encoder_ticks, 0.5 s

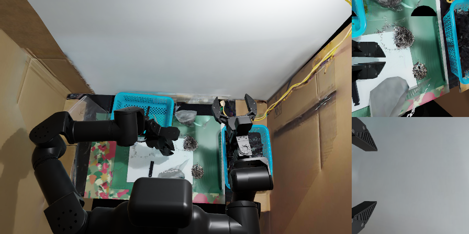R joints 6 -8 -12 -160 -17 72 4, 482 -242 278, 96 13 -24, 13 -99 1, 108. L joints -78 40 -91 -124 44 60 -40, 290 -10 61, -18 -37 -91, -97 24 9, 11. Camera 80 -49 1229, 30 2 -95, 3 -100 -1
2121,1962,1906,230,1851,2863,2089,108,1155,2501,1017,640,2549,2727,1594,11

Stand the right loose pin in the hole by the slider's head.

2121,1962,1906,230,1851,2863,2089,108,1080,2277,968,662,2556,2976,1633,12
